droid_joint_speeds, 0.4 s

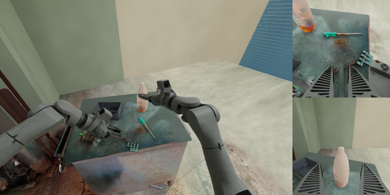R joints -43 -4 -16 -126 2 -61 12, 661 8 220, 83 44 -34, 47 -88 0, 118. L joints 46 58 12 -116 -17 46 -55, 489 177 38, 28 -55 -79, -89 -45 0, 44. Base. Camera 54 24 622, 81 0 -59, 0 -100 0

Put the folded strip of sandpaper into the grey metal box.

[0.00, 0.00, 0.00, 0.00, 0.00, 0.00, 0.00, 0.00, 0.00, -0.01, 0.01, 0.02, 0.00, -0.01, 0.01, 0.63, 0.000, 0.000, 0.000]
